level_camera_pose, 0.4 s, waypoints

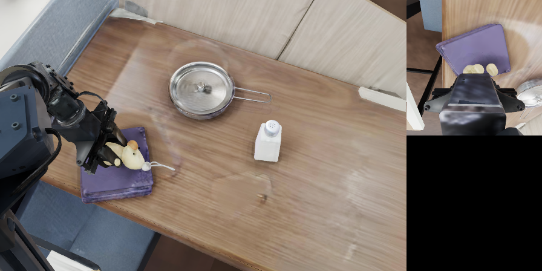R -124 564 304, 39 92 -8, 21 0 98, 22. Camera 617, 0 86 51, 100 0 0
R469641326539592492521500598022

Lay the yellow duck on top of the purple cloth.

R466643326538592490522501597000
